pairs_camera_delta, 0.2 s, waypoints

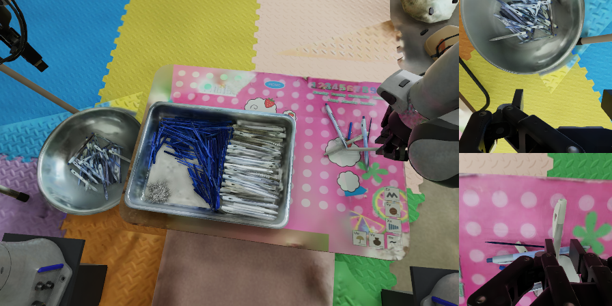R 370 -17 701, 6 36 93, -11 93 -35, 25. L -472 -224 693, 5 36 93, -77 -58 26, 89. Camera 984, -5 -36 -93

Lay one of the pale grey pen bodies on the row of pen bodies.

R: position x=-2 y=+4 z=+16 rotation rx=+0.0 ry=-0.1 rz=+0.7 grip=+1 | L: position x=+0 y=+0 z=+0
